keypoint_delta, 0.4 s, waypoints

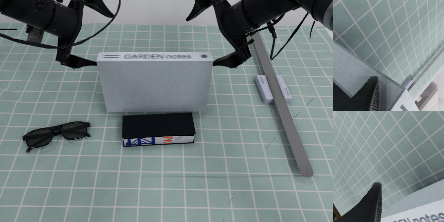R 91 353 485, -51 75 41, 51 65 -56, 100. L -134 360 490, 57 70 43, 29 -66 69, 100. Camera 552, 2 78 63, 100 -2 0

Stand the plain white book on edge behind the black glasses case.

R504498510511500508485493496 L502495496499498504516495483
